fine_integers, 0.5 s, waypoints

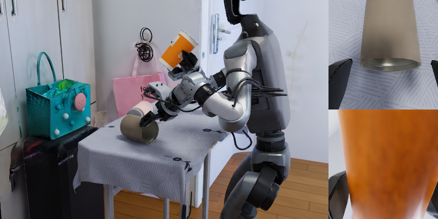R 280 -92 269, 19 69 69, -79 53 -30, 71. L 247 178 74, 71 -25 -65, -33 -95 0, 80. Camera -270 1193 431, 41 -87 -27, -90 -43 1
27968,-9168,26915,-6322,5363,8150,7107,24729,17765,7361,26986,-4522,12341,8040

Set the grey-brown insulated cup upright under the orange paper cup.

27921,-9059,27926,-6137,4791,7866,6890,24729,17760,7360,26984,-4520,12340,8180
